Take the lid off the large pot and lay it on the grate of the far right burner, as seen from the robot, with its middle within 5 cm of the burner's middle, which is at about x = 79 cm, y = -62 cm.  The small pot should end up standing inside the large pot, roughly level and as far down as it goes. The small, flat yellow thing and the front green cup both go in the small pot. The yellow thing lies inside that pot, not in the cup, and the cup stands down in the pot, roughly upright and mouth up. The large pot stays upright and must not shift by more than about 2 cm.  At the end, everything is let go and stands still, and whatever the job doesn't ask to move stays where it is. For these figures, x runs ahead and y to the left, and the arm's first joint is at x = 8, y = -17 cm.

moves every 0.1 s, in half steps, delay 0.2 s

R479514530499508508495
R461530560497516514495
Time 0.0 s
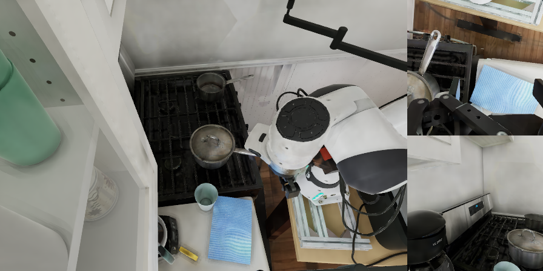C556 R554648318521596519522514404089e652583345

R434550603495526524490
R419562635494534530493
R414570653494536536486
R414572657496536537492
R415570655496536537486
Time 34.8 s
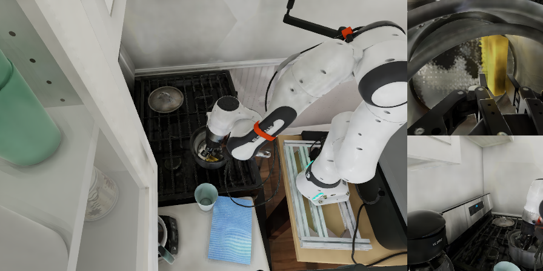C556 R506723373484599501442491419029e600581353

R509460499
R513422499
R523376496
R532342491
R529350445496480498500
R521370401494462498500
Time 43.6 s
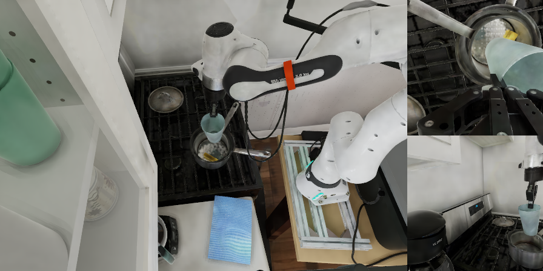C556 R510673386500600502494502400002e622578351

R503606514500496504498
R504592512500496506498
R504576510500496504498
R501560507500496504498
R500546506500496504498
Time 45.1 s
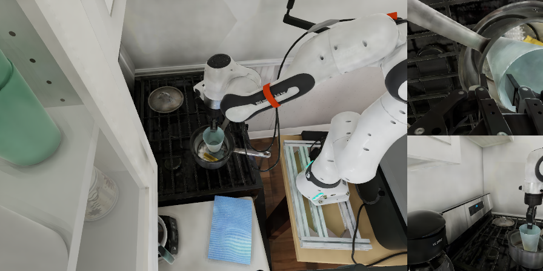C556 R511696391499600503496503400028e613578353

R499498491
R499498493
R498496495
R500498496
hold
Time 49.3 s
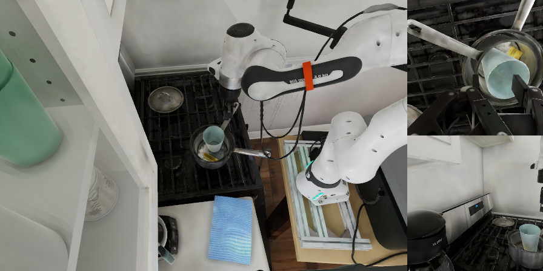C556 R522671389498600502496502400045e635579349

done
